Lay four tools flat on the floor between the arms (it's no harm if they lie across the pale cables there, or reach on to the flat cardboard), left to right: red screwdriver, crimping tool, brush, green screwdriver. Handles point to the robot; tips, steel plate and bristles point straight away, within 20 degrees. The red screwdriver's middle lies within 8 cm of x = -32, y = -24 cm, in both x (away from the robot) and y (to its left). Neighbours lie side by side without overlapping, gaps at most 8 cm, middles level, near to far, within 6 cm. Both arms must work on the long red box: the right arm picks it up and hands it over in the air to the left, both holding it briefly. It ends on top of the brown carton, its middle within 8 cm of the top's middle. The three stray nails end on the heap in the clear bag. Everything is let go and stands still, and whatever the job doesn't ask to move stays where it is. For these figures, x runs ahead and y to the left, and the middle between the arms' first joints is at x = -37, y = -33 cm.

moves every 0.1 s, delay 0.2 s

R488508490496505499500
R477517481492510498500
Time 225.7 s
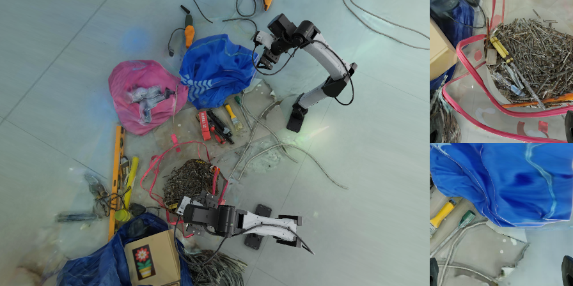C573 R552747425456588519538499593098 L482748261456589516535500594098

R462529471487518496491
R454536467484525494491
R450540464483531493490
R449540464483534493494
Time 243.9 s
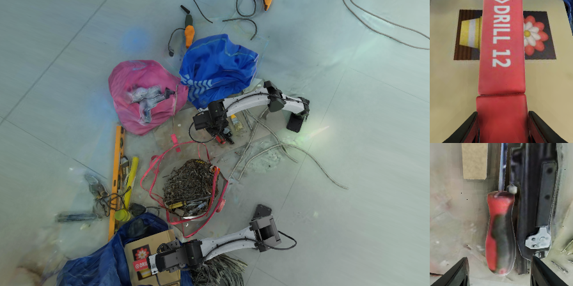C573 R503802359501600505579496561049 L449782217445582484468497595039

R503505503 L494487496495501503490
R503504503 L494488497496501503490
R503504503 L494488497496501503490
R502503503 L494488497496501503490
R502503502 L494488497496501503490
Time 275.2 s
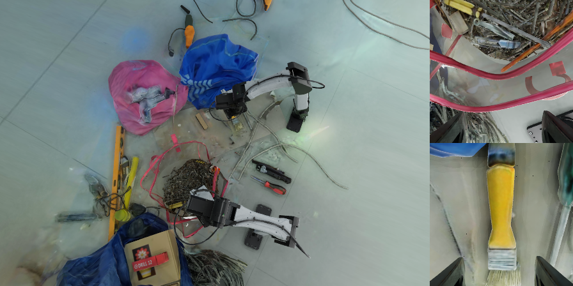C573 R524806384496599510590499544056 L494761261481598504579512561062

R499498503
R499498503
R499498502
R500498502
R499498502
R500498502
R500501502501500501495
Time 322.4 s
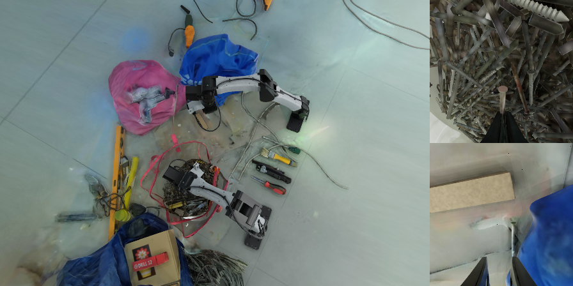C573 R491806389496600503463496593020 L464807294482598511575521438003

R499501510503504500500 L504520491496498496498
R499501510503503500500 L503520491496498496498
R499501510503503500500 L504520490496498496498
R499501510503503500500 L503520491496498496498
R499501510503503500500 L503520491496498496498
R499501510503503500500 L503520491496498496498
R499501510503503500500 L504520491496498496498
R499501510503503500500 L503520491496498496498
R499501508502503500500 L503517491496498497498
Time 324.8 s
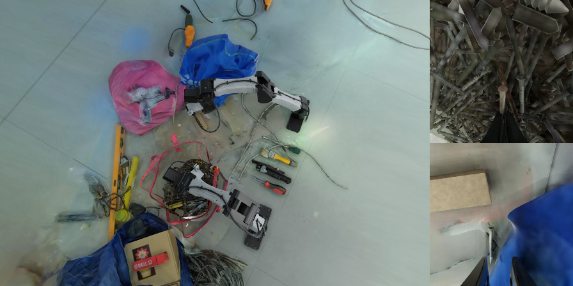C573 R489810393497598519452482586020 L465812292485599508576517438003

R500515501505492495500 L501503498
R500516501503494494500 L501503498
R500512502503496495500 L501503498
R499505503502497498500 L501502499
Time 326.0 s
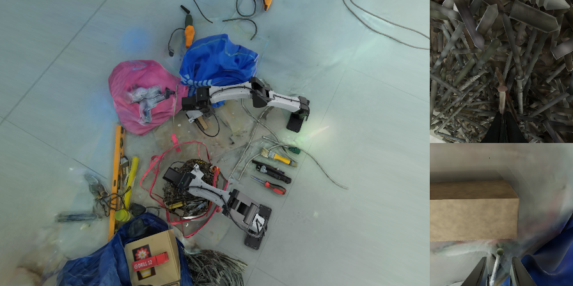C573 R489817393503597523444482581019 L465812291485599507577516438003

R499498502
R500498502
R500498501
R500498501
R500498501
R500498501
R499497501
R499498501
R499498501
R499497501
R499497501
R499498501
R499497501
R499498501
R499498501
R500500501
R501503500
R502504500
R502507500
R500500500500500500500
R500500500
hold
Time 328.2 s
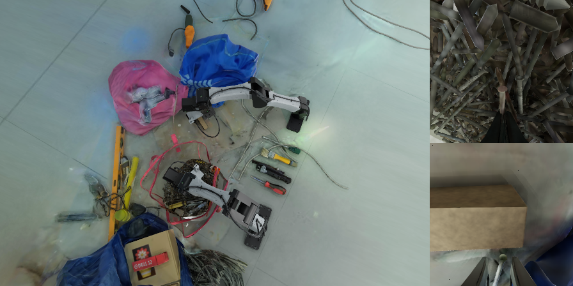C573 R489818392503597523444482581019 L465812291485599507577516438003

hold
R500503500
R500507500
R500507501500500500491
R501506501500500499491
R503505501500500499495
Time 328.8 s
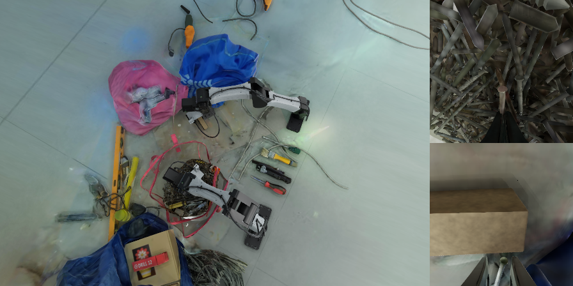C573 R488819392502597523444482581013 L465812291485599507577516438003

R503505501
R504505501
R504505501
R504505501500500498490
R504505501500500498490
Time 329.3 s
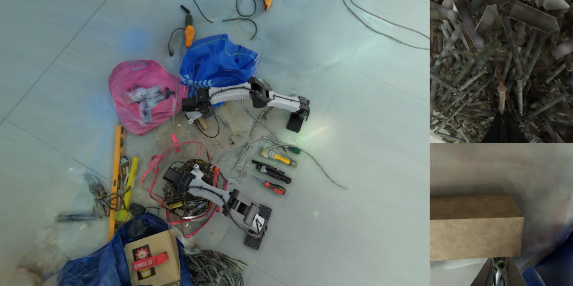C573 R488819392502597523444482581008 L465812291485599507577516438003

R504505501
R504505501
R504505501
R503496491500499500496
R501487482500499502496
R500472480500499504496
R498457479500499507496
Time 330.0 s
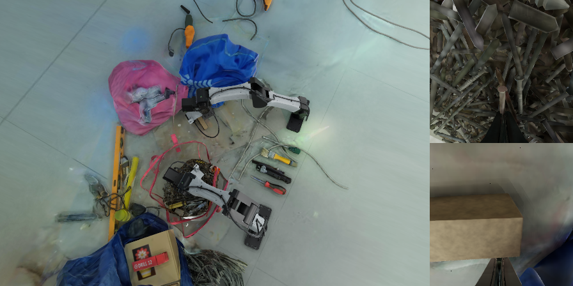C573 R487819392501597523445481581005 L465812291485599507577516438003

R495445484500498512496
R494437491500498515496
R497446495500499512496
R499464496500499509496
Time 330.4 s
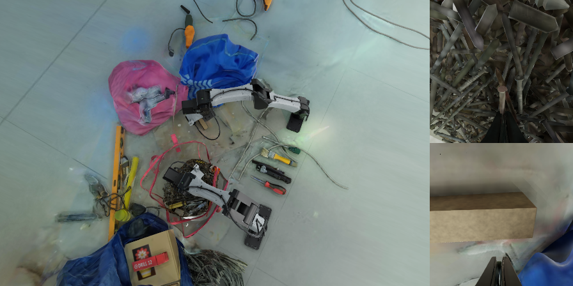C573 R488810388497597523445479581005 L465812291485599507577516438003

R501483495500499504496
R503490495
R503489495
R502489495
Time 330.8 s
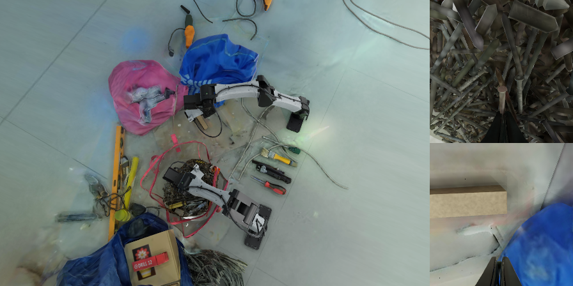C573 R487804388491597523447476581005 L465812291485599507577516438003

R503489495
R502489495
R503489495
R502489495
R503489495
R502489495
R503489495
R502489495
R503489495
R502489495
R503489495
R502489495
R503489495
R502489495
R503489495
R502489495
R503489495
R502489495
R503489495
R502489495 L500500500500500500514
R503489495 L500500500500500500514
R503489495 L499499500500500501510
R503489495
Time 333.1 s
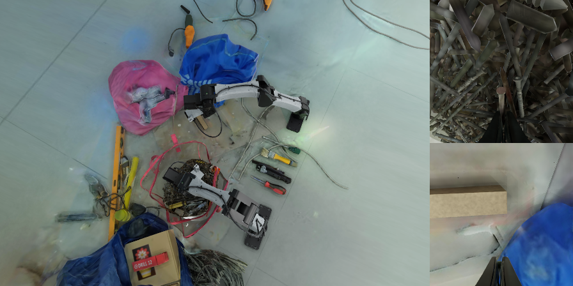C573 R487804388491597523447476581005 L464812292484598507576517438015

R503489495
R503489495
R503489495
R502488495
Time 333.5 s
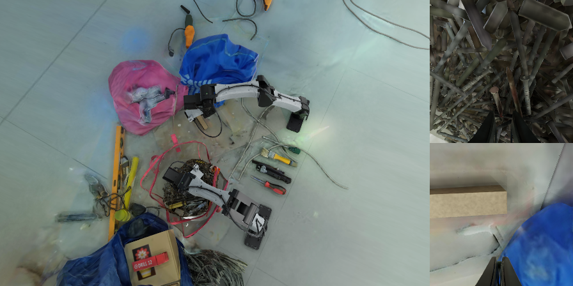C573 R487804388491597523447476581005 L464812292484598507576517438015

R506479482497500503496 L508481502
R510474469493501504496 L514463505
R516465451489502505496 L521438509
R521459439485503505496 L513414519504500507500
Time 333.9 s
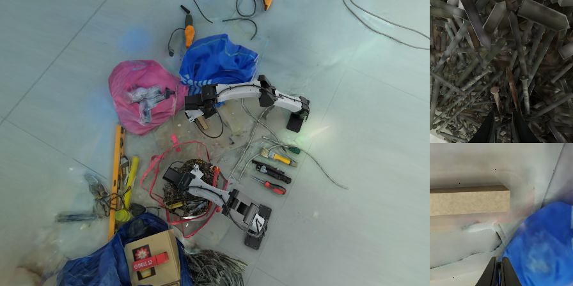C573 R488798382488597522447475581005 L470811289492600502578507438015

R523457432482504506496 L511400517507497512506
R523458431480505507496 L512397508509493514506
R519460429479505508496 L517414481508485513515
R516463428478505508496 L519429462508479513512
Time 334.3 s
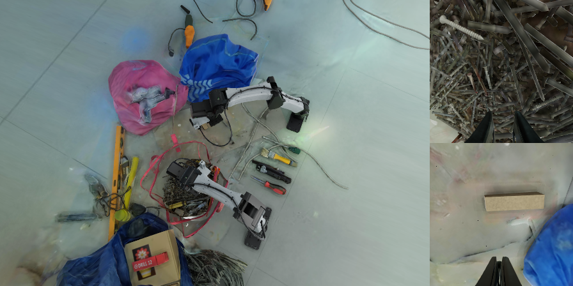C573 R495785364482598510449482584005 L477790289493600501580506440020

R502472424478504510496 L521443446508474512518
R490478421477504512496 L523454435507470511513
R475485423478503515496 L524463435506471509518
R466494426479502516496 L524466438505473509512
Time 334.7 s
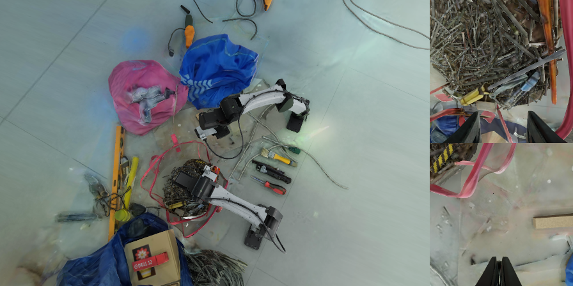C573 R496775341469595491452492588005 L485773273485599502592515463044

R461509430481501515496 L519471451505479508512
R459523432484500513496 L515475463505484508507
R460540438486499510496 L509482482504492507500
R459554443489499508496 L505487496504498506500
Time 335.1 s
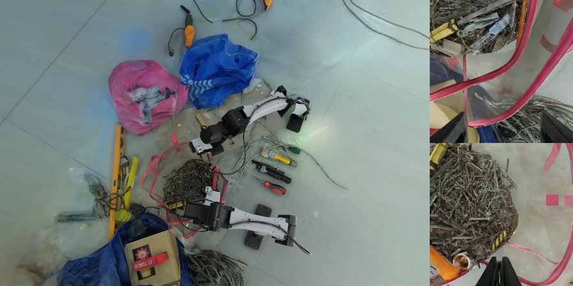C573 R483769316444577471454500589005 L492765252481598498598519491062

R463566455492499505496 L503489504503502505500
R466573462494499503496 L502489504503502505500
R477568475497499500496 L502489504503502505500
R486563485500499497496 L502489504503502505500
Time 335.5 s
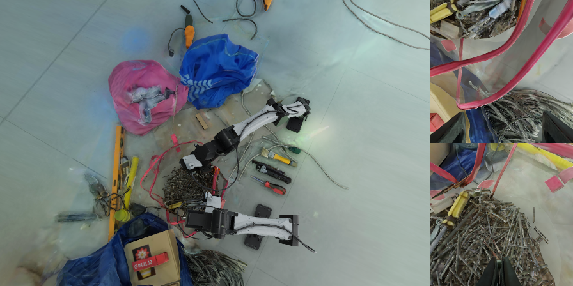C573 R468782299434564461453505588005 L493765250480598498598519495062

R492551491500499497496 L502489504503502505500
R493545492500499497496 L502489504503502505500
R497537495501499496496 L501489504503502505500
R499533496502499496496 L501489504503502505500
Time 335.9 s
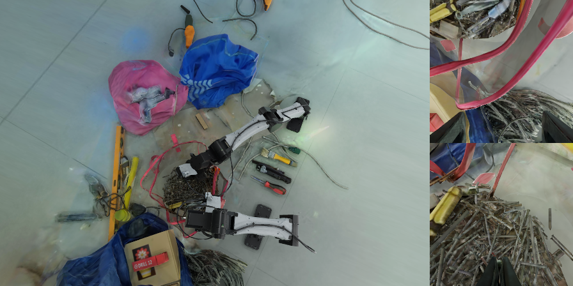C573 R464795296434563460453506588005 L493765250481598498598519495062

R499521496 L501490504503502505500
R499513496 L501490503502502505500
R499512496 L501490503502502505500
R499512495 L500490503502502505500
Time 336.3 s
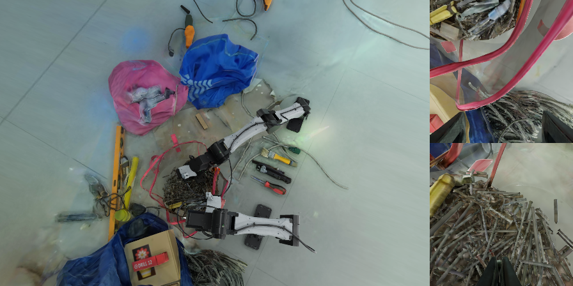C573 R464800296435566461453506588005 L493764251480598499598520495062

R499512495 L500491503502502504500
R499512495 L500491502502502504500
R499512495 L500491502502502505500
R499512495 L500491503502502504500
R500511496 L500491503502502504500
R500507498 L500491503502501505500
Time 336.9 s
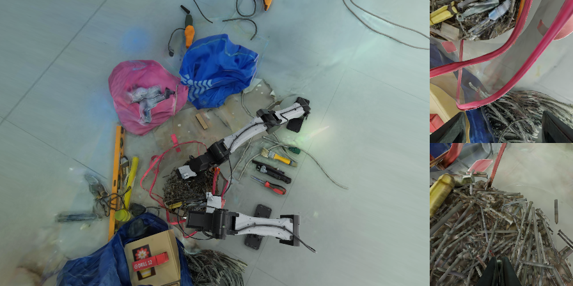C573 R464801296436566461453506588005 L493764251480598499598520495062

R500503498 L500491503502501504500
R500503498 L500491503502501504500
R500503498 L500491503502501505500
R499503498 L500491503502501505500
R499503498 L500491503502501504500
R500503498 L500491503501501504500
R500504499 L500491503502501504500
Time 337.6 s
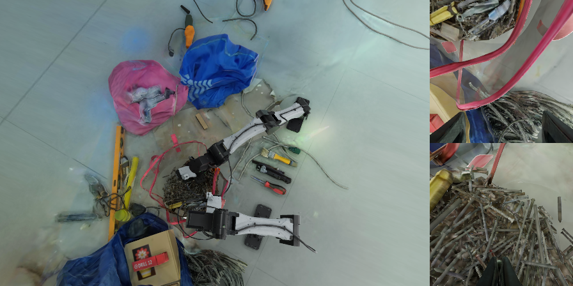C573 R464802295436566461453506588005 L493764251480598500598520495062

R500504499 L500491503502501504500
R500504499 L500491503501501504500
R500504499 L500491503501501504500
R500504499 L499491503502501505500
R500503499 L499491503502501505500
R500504499 L500491503502501505500
R500508499 L499491503502501505500
R500513499 L499491503501501505500
R501513499 L499491503502501504500
R503517501501499497496 L499491503502501504500
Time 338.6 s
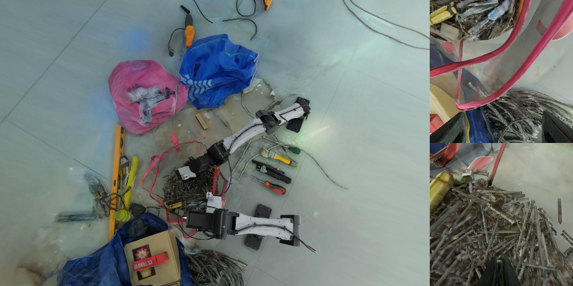C573 R463801295435564461453506588005 L493764251480598500598520495062

R504517501501499497514 L499491503502501505500
R504516501501499497512 L499491503502501505500
R504516501501499497509 L499491503501501504500
R504513501501499497500 L499491503501501504500
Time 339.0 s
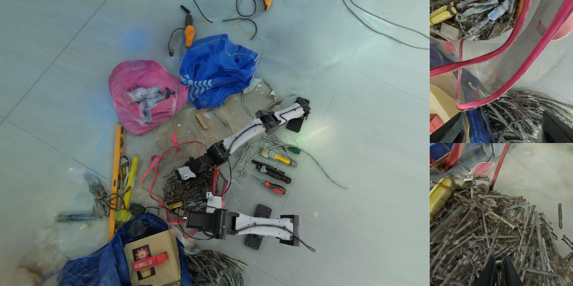C573 R463802295435564460453506588016 L493764251480598500598520495062

R504513501501499497500 L499491503502501505500
R503513502501499497500 L499491503502501505500
R503513502501500497500 L499491503502501505500
R503513502501500497500 L499491503501501504500
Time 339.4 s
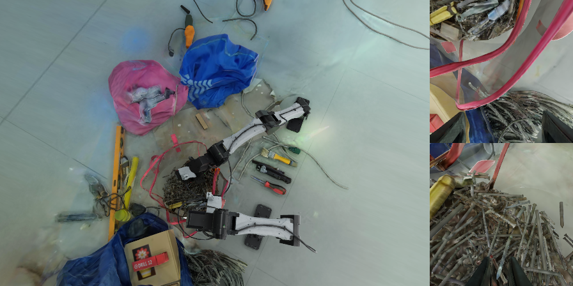C573 R463802294435564460452506588016 L493764251480598500598520495062

R507496505501500497500 L499491503502501505500
R512479508501500497500 L499492503501501504500
R523460517 L499492503501501504500
R531436525 L499492502501501504500
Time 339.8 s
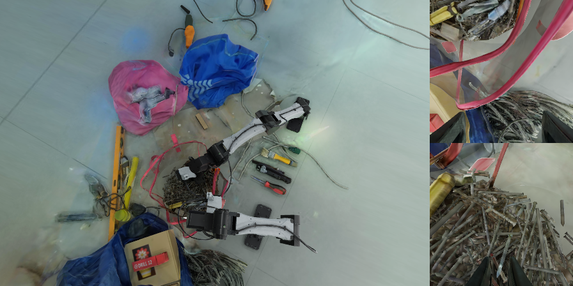C573 R465804295437567461453506588016 L493764251480598500598520495062

R539421534498499503500 L499492503501501504500
R543421539497499504500 L499492503501501504500
R550437542501499498509 L499492503501501504500
R552455547506500491509 L499493503501501504500
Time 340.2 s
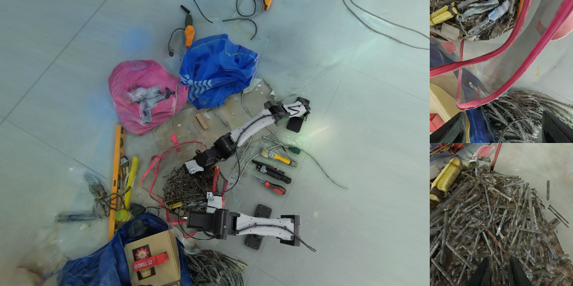C573 R478787303439569461452507588016 L493764251479598500598520495062

R556469548512500483520 L499493502501501504500
R557473547514500479516 L498493502501501503500
R552469541514500479522 L498494502501501503500
R546462536513500482515 L498495503501501503500
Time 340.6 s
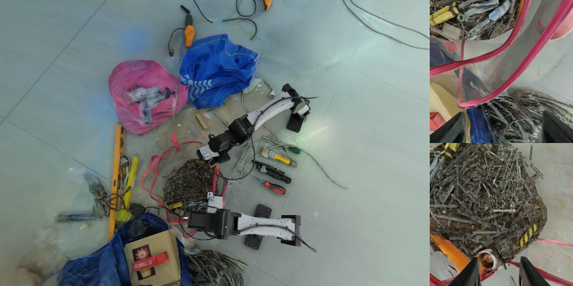C573 R500780319458587474454505589039 L494763251478598500598521495062

R533467528510499487515 L498495503501501503500
R524484522509499488509 L498495503501501502500
R510499513506499492500 L498495502
R500503507503500497500 L498495502501501503500
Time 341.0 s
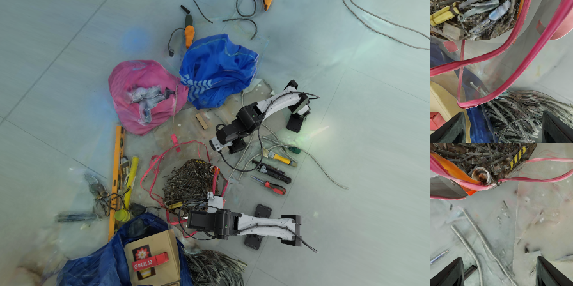C573 R516768329478597486454502589062 L494763251478598500598522495062

R497501505 L498495503501501503500
R498499506 L498495503501501502500
R498499506 L498495503501501502500
R498499505 L498495502501501503500
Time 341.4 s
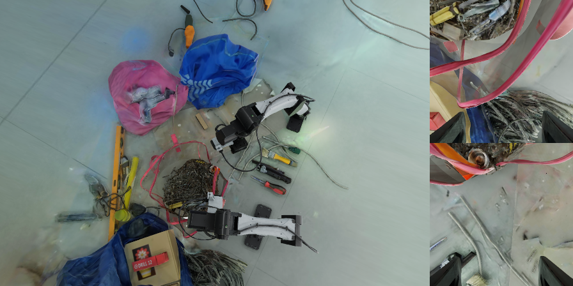C573 R517769329481597488454502589062 L494763251478598500598522495062

R499499505 L498495502501501503500
R499499505 L498495503501501502500
R499500506 L498495503501501502500
R499500506 L498495503501501503500
R499500505 L498495502501501503500
R499500505 L498495502
R499500506 L498495503
R499500506 L498495503
R499500505 L498495503501501502500
R499500505 L498495502
R499500505 L497495502501501503500
R499500505 L498495503501501503500
R499500505 L498495503
R498500505 L498495503
R498500504 L498495502
R498500503 L498495502
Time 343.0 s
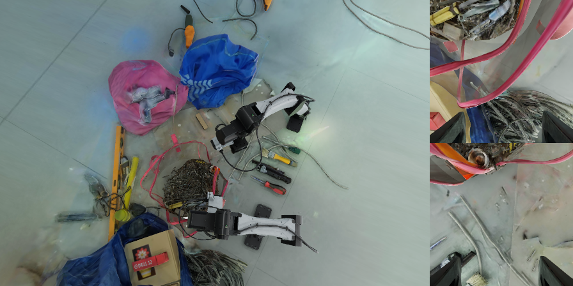C573 R517768330481598488454502589062 L494763251478598500597522495062

R499501502 L498495502
R499501502 L497496502
R499501502 L497496502
R499501502 L498496502
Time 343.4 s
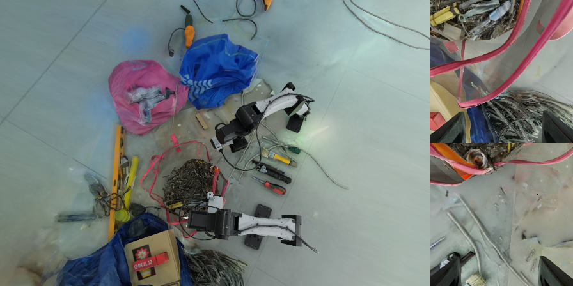C573 R516768330481597488454502589062 L494763251478598500597522495062

R499501502 L498496502
R499501502 L498496501
R499501502 L498496501
R499501502 L498496501
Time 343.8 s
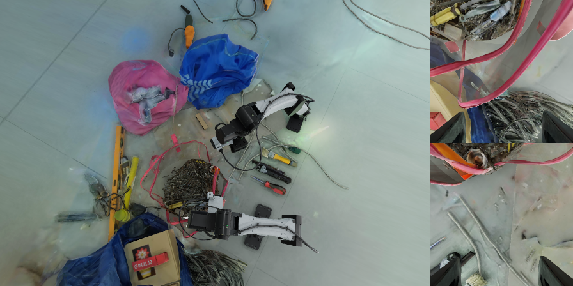C573 R516768330481597488454502589062 L494763251478597500597522495062

R500501502 L498496501
R500501502 L498496501
R500501502 L498496502
R500501502 L498496502
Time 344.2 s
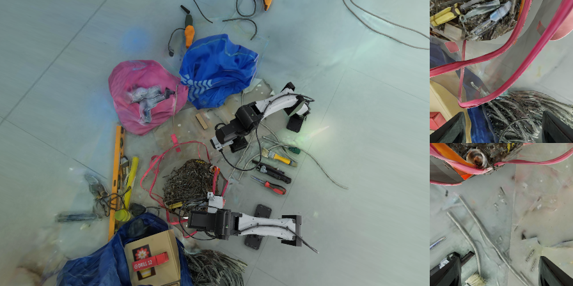C573 R516768330481598488454502589062 L494763251478597500597522495062

R500501502 L498497501
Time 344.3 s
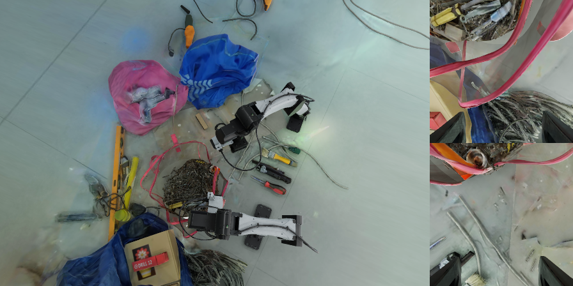C573 R516768330481598488454502589062 L494763251477597501597523495062

done
